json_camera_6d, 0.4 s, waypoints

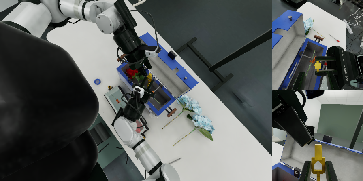R 61 -47 611, 46 -89 8, 87 43 -26, 24. L 44 -96 574, 54 70 47, -50 72 -49, 36. Camera 894, 0 -22 -98
{"right": {"position": [0.061, -0.047, 0.611], "rotation": [-0.193, -0.185, -0.964, 0.868, 0.425, -0.256], "gripper": 0.024}, "left": {"position": [0.044, -0.096, 0.574], "rotation": [0.678, -0.024, -0.735, -0.501, 0.716, -0.486], "gripper": 0.036}}

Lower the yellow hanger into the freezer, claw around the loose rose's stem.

{"right": {"position": [0.061, -0.047, 0.611], "rotation": [-0.194, -0.186, -0.963, 0.868, 0.425, -0.257], "gripper": 0.000}, "left": {"position": [0.057, -0.074, 0.584], "rotation": [0.673, -0.022, -0.740, -0.498, 0.727, -0.474], "gripper": 0.034}}
